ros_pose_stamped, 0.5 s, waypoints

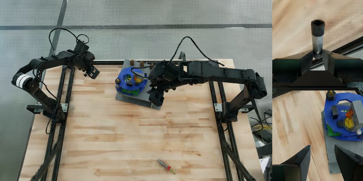R 58 -39 267, 13 60 -79, 93 -35 -11, 34. L 300 304 48, 30 -25 -92, 65 76 1, 17. Camera -310 19 1023, 43 1 -90, 0 -100 -1
right_pose: {position: {x: 0.0585, y: -0.0391, z: 0.2668}, orientation: {x: -0.787, y: -0.523, z: -0.234, w: 0.228}}
right_gripper: {position: 0.0337}
left_pose: {position: {x: 0.3001, y: 0.3036, z: 0.0485}, orientation: {x: 0.342, y: 0.918, z: -0.065, w: 0.188}}
left_gripper: {position: 0.0167}

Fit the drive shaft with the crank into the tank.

right_pose: {position: {x: -0.1282, y: -0.0581, z: 0.1904}, orientation: {x: -0.864, y: -0.466, z: -0.109, w: 0.156}}
right_gripper: {position: 0.0341}
left_pose: {position: {x: 0.3003, y: 0.3035, z: 0.0486}, orientation: {x: 0.343, y: 0.918, z: -0.065, w: 0.188}}
left_gripper: {position: 0.0000}
